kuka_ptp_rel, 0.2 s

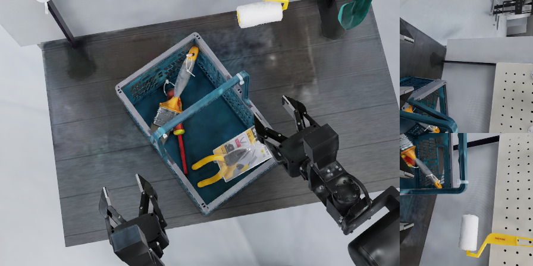R joints 18 -22 16 -120 -17 25 -6, 448 -132 206, 88 32 -35, 33 -94 -1, 54. L joints 34 9 -22 -127 9 16 35, 365 152 212, 92 16 -35, 19 -98 7, 54. Camera 242 43 1133, 21 -4 -98, -20 -98 0

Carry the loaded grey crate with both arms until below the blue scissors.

R: PTP_REL {A1 -3.38, A2 -0.70, A3 0.37, A4 -1.59, A5 -1.98, A6 7.15, A7 0.37}
R: GRIP(53.7)
L: PTP_REL {A1 -4.59, A2 -4.83, A3 -5.14, A4 1.38, A5 -1.05, A6 6.35, A7 9.58}
L: GRIP(53.0)
